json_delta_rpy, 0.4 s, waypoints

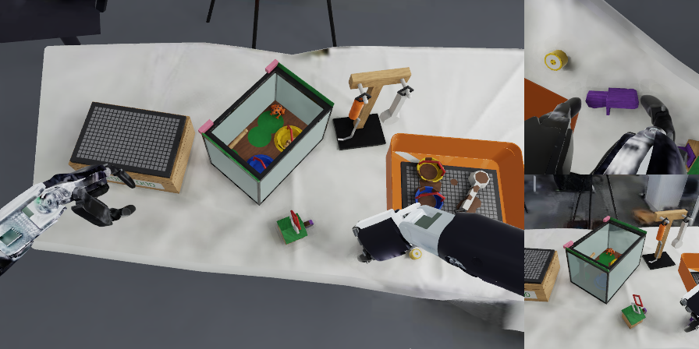R 319 -216 23, 13 -1 -99, -53 85 -8, 67, tips 19 -18 149, 14 66 149, 0 30 93, -13 21 91, -33 33 92. L 334 236 108, 20 -74 -64, 96 26 0, 33, tips 19 9 148, 29 64 138, 28 31 78, 40 30 74, 52 31 72. Camera 143 -19 770, 37 5 -93, 12 -99 0

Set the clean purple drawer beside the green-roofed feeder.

{"right": {"position": {"x": -0.4, "y": -0.5, "z": -8.4}, "rotation": {"roll": 0.0, "pitch": 0.3, "yaw": 0.0}, "grip": 0.76, "thumb": {"thumb_x": 0.0, "thumb_y": 0.7, "thumb_z": 0.1}, "index": {"index_x": -0.1, "index_y": -0.9, "index_z": 0.0}}, "left": {"position": {"x": 0.0, "y": 0.2, "z": 0.0}, "grip": 0.39, "thumb": {"thumb_x": 0.0, "thumb_y": 0.6, "thumb_z": -0.1}, "index": {"index_x": 0.0, "index_y": -0.1, "index_z": 0.0}}}
